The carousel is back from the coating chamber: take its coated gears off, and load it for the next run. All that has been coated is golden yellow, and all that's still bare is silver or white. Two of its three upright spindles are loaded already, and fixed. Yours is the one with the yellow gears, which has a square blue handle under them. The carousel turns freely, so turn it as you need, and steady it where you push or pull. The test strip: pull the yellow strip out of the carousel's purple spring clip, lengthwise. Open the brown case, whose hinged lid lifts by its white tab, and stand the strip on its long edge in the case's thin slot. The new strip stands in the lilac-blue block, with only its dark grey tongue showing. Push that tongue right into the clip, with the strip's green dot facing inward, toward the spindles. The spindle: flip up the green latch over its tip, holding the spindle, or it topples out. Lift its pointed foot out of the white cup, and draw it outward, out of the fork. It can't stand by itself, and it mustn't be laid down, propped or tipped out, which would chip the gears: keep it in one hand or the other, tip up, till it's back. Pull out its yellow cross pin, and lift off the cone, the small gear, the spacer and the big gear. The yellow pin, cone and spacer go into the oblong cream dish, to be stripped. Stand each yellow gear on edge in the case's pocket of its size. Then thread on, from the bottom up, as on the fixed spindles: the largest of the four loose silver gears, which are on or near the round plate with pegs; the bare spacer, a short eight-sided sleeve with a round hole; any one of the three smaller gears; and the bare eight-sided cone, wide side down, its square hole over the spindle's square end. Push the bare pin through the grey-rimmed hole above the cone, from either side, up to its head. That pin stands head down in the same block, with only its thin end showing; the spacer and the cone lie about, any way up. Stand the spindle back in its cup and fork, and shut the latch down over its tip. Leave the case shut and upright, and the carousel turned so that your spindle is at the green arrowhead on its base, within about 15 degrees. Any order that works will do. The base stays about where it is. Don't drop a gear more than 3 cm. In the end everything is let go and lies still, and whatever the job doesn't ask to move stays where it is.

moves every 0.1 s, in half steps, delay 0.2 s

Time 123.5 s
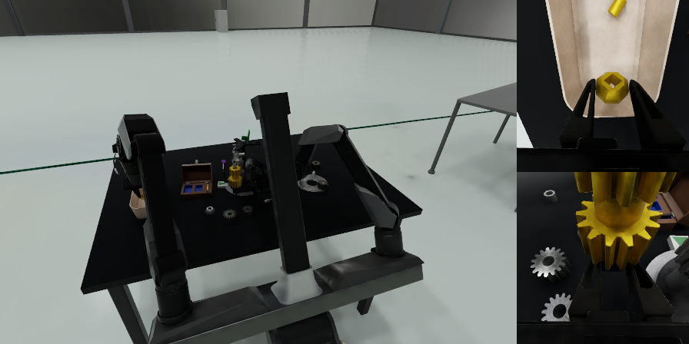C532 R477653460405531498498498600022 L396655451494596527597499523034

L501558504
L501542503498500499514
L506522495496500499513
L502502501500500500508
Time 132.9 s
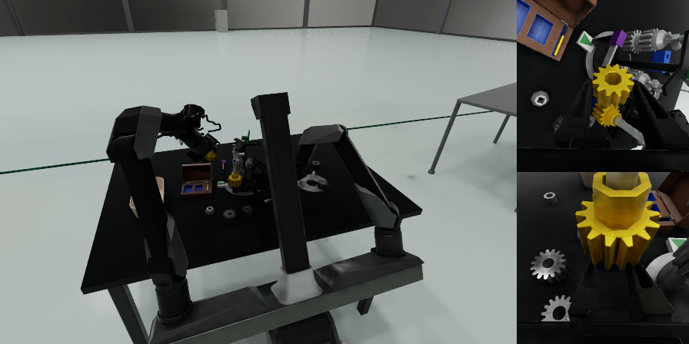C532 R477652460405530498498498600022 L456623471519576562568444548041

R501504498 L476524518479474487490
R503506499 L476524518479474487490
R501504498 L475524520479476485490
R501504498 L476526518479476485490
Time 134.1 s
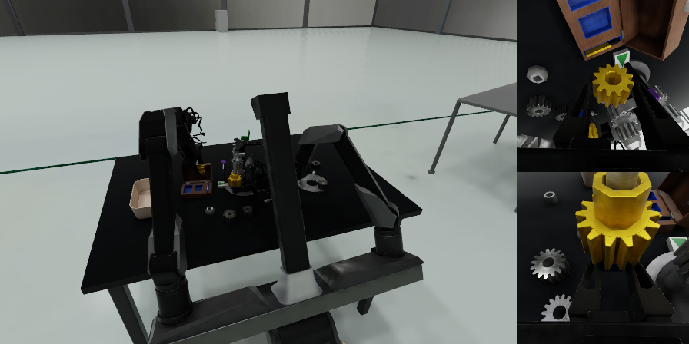C532 R477652460405530498498498600022 L443641477520594527514470595041

L479548514480478490490
L482540511485484493490
L489530507491490495490
L492524506497492497490
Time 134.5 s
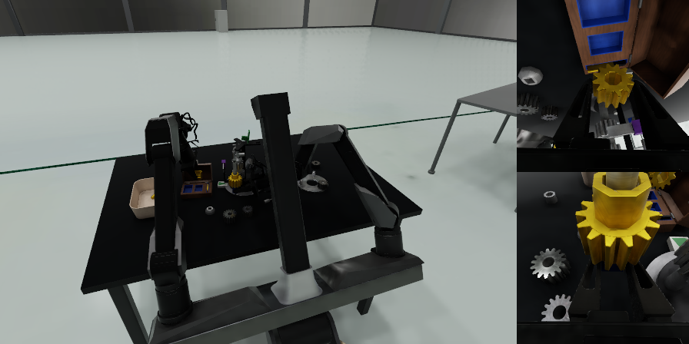C532 R477653460405530498498498600022 L439650480524596516497484599041

L494518505499496497490
L495514503499496497490
L497512503499496497490
L497512503499496497490
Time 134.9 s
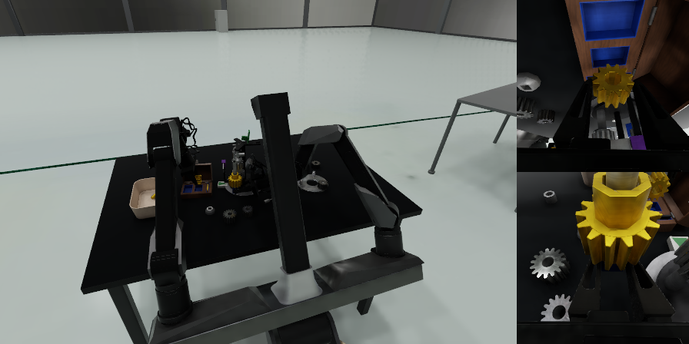C532 R477653460405530498498498600022 L438656480525596513493488599041

L497512501
L495512503498496499490
L496504501
hold
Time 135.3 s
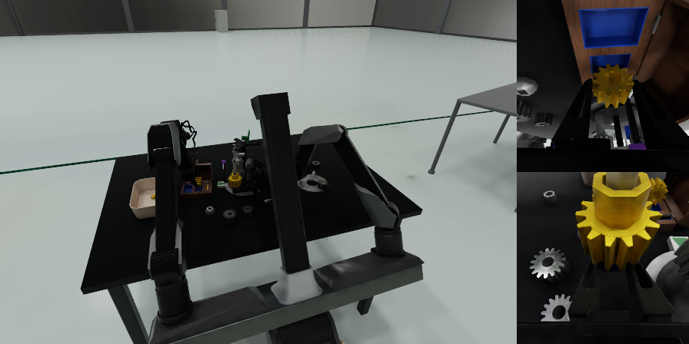C532 R477653460405530498498498600022 L438659481526596512491490599041

L497494501
L499494502
L497494501
L497494501
L499494502
L499494502
L497494501
L497494501
L497494501
L499494502
L497494501
L497494501
L499494502
L497494501
L497494501
L497494501
L499492502
L497494501
L497494501
L497494501
L499494502
L497494501
L497494501
L501498503
L503504505501500503490
L501506504
L499508502
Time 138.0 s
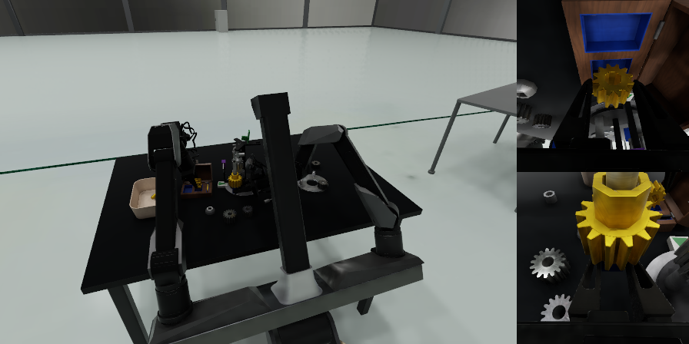C532 R477653460405530498498498600022 L437660481526596512490491599041

L499510502
L496510501
L496506501
hold
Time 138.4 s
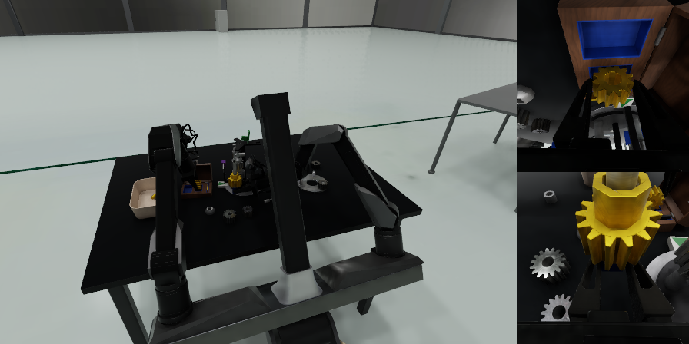C532 R477653460405530498498498600022 L437662481525596512490490599041

L499496502
L499494504
L499494502
L497494501
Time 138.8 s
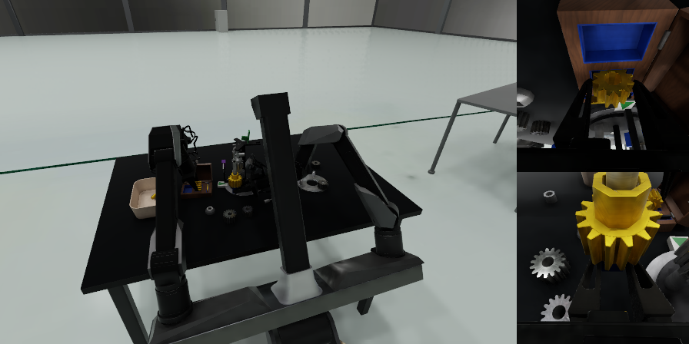C532 R477653460405530498498498600022 L437663481525596511490491599041

L497494501
L499494502
L499494502
L497494501
L497494501
L499494502
L499494502
L497494501
L497494501
L499494502
L499494502
L497494501
L497494501
L499494502
L499494502
L497494501
L497494501
L499494502
L499494502
L497494501
L497494501502498501514
L499494502502498501511
L499494502502500501506
L498496499
hold
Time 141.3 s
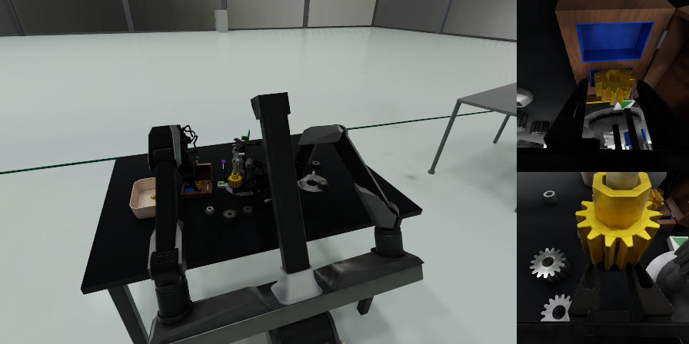C532 R477653460405530498498498600022 L437663481525596512490490599051

hold
L500468500
L503438499502502501500
L506436500513512506500
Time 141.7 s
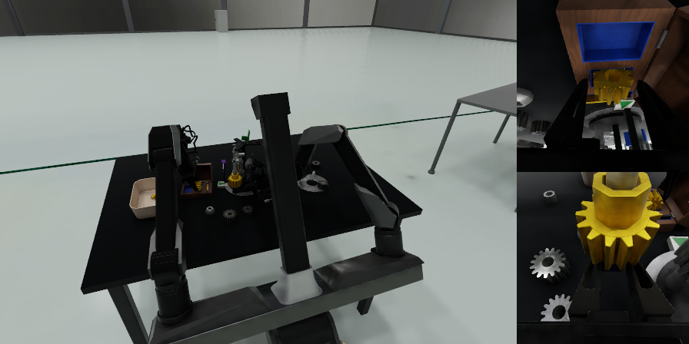C532 R477653460405530498498498600022 L437662481525596512490490599051

L510450495522522511500
L513466485524526511500
L512472483524524510500
L512476481524524510500
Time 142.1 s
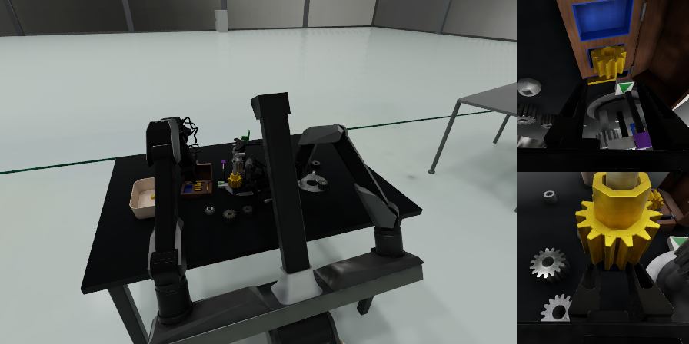C532 R477653460405530498498498600022 L438654480522596518502481598051

L513480479524524511500
L513480479524524511500
L512480481524526511500
L512480483524526511500
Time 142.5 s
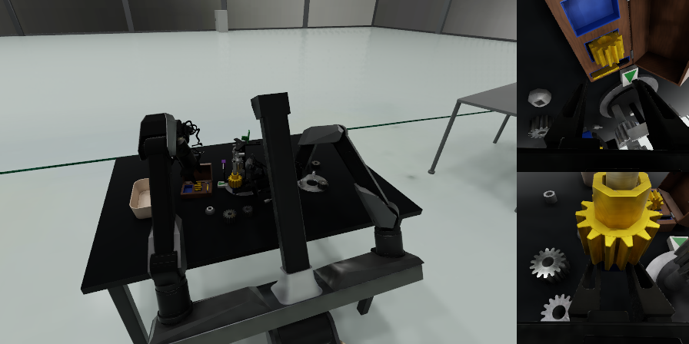C532 R477653460405530498498498600022 L441651477519593530521466592051

L514482483522524511500
L514484481522524509500
L514484481522524509500
L514484481522524509500
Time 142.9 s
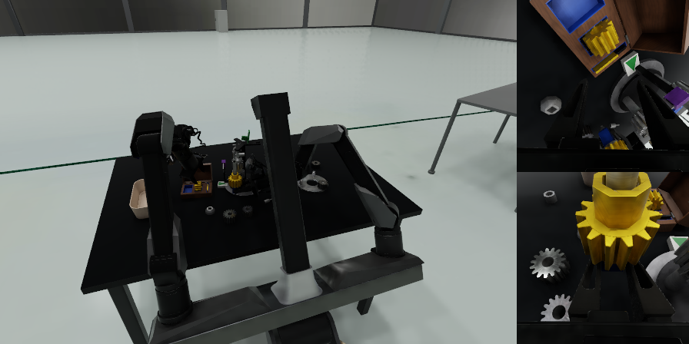C532 R477653460405530498498498600022 L443648475518589542541455579051

L514484481524526510500
L514484481524526510500
L514484481522524509500
L514484483522524509500
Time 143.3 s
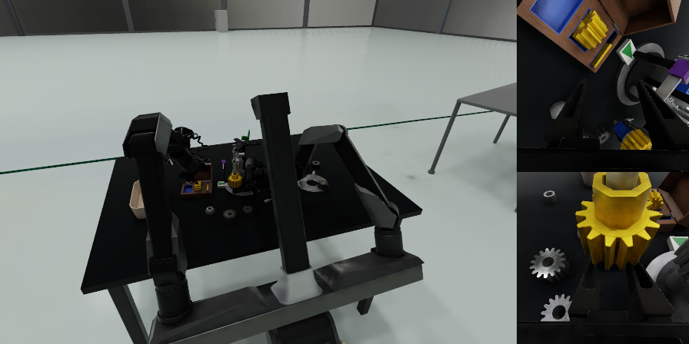C532 R477653460405530498498498600022 L445646472520583552558447562051

L512486483524524511500
L510488482524524511500
L510488482522524511500
L510486482522524511495
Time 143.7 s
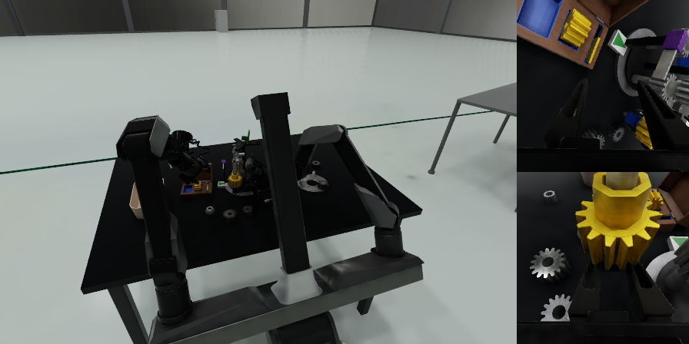C532 R477653460405530498498498600022 L448644469525575561572444540051

L512486483522524509495
L510488482522522509500
L507490483522522511500
L509488484522524511500
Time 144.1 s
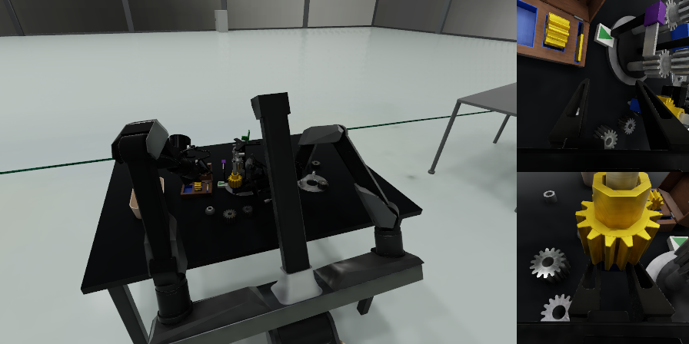C532 R477653460405530498498498600022 L451642466532567567582445516047

L509488484522524511500
L510488482522524511500
L510490482522522511500
L509490484522522511500
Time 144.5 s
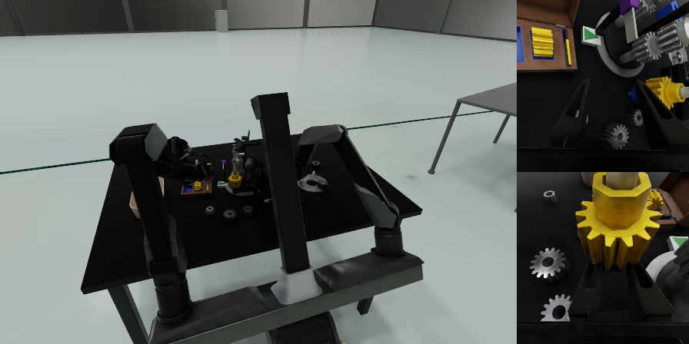C532 R477653460405530498498498600022 L454640463540558571587451492047

L509490484522524511500
L509490484522524511500
L509490484522524511500
L511492485522522511500
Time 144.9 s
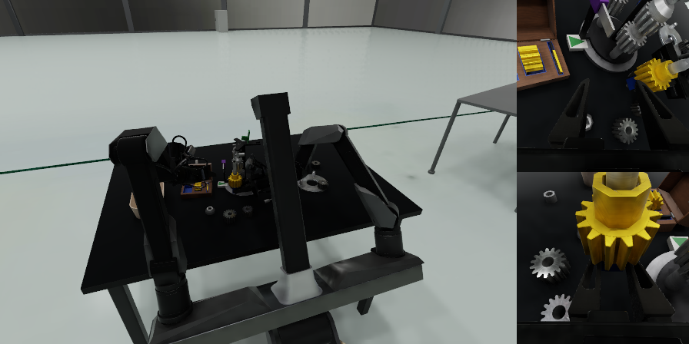C532 R477653460405530498498498600022 L456637460549550572586461468047

L515492486522522511500
L525492487522522511500
L532492491522522511500
L544494495522518511500
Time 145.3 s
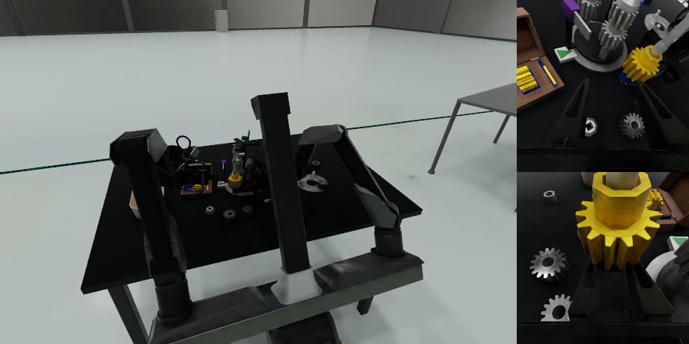C532 R477653460405530498498498600022 L459636457557542570582475448047

L545494497520514508500
L541498496515512507500
L525502499507506504500
L521502500506504502500
